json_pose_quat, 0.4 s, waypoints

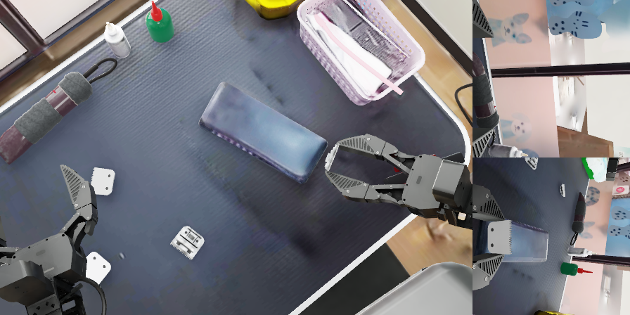R 248 -184 86, 74 48 -47, 55 -84 2, 45. L 478 228 165, 95 -15 -26, -16 -99 0, 108. Camera 203 43 960, 16 -10 -98, -55 -83 0
{"right": {"position": [0.248, -0.184, 0.086], "rotation": [0.141, -0.820, -0.250, -0.495], "gripper": 0.045}, "left": {"position": [0.478, 0.228, 0.165], "rotation": [0.049, 0.793, -0.063, 0.604], "gripper": 0.108}}

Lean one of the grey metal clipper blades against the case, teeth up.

{"right": {"position": [0.247, -0.178, 0.082], "rotation": [0.116, -0.830, -0.184, -0.513], "gripper": 0.033}}
